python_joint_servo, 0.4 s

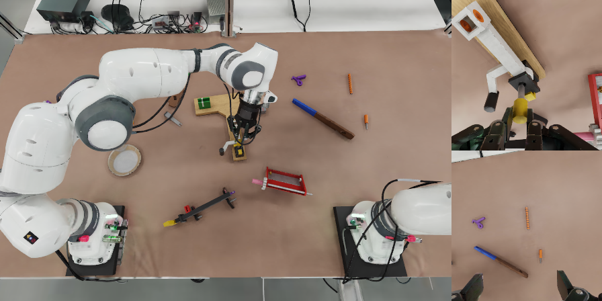R joints -2 0 0 -87 -2 90 8, 568 -549 511, 5 -6 -100, -14 -99 5, 85. L joints -40 52 -25 -68 0 91 -36, 292 -28 126, -51 22 -83, -37 -93 -1, 19. Camera -53 19 934, 35 1 -94, 0 -100 -1
right.servo_j([-0.040, -0.007, 0.003, -1.510, -0.037, 1.571, 0.134])
right.gripper.move(0.085)
left.servo_j([-0.697, 0.905, -0.432, -1.187, -0.007, 1.581, -0.632])
left.gripper.move(0.019)

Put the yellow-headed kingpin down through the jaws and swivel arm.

left.servo_j([-0.695, 0.917, -0.428, -1.211, -0.009, 1.627, -0.638])
left.gripper.move(0.000)
